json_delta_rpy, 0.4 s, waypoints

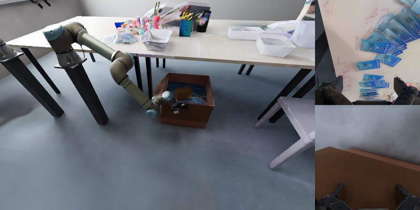R 90 -1187 -470, 28 -48 -83, -10 85 -52, 87. L 416 93 274, 3 -57 -82, 100 6 0, 87. Camera -739 -1131 450, 68 15 -72, 20 -98 -2

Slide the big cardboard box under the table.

{"right": {"position": {"x": -4.3, "y": -0.1, "z": -2.8}, "rotation": {"roll": 0.0, "pitch": 0.1, "yaw": 0.0}}, "left": {"position": {"x": -0.2, "y": 0.1, "z": -0.1}, "rotation": {"roll": -0.1, "pitch": 0.0, "yaw": 0.0}}}
